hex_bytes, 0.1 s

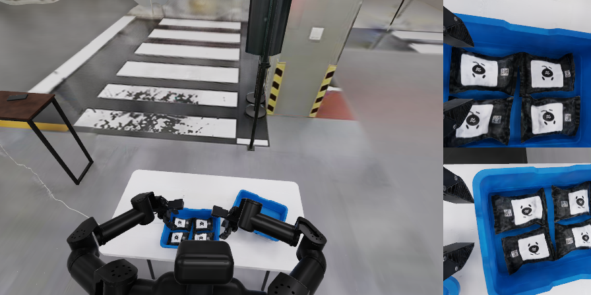R 35 1175 502, -33 94 6, 18 0 98, 58. L -232 1208 577, 31 95 7, 1 7 -100, 73. Camera 1293, 2 72 69, 100 -3 0

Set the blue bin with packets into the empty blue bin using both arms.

8168208067B08668A37987CE84E78D83B8197294F8
